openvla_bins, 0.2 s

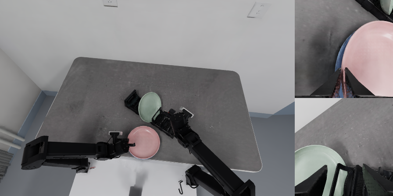R 150 80 870, -1 -46 89, 80 53 28, 46. L -120 251 927, 34 -11 94, 93 -8 -35, 3. Camera 978, 2 -52 -85

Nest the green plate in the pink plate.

128 128 128 128 128 128 136 127 131 133 128 128 128 0
